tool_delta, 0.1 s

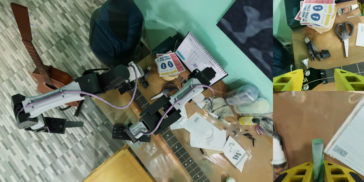R 259 988 141, 7 99 -14, -67 -6 -74, 11. L -14 834 200, 59 75 31, 46 0 -89, 40. Camera 1044, 0 99 17, 100 0 0

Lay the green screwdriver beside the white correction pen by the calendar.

R494490511505503504493 L500500500500500500501
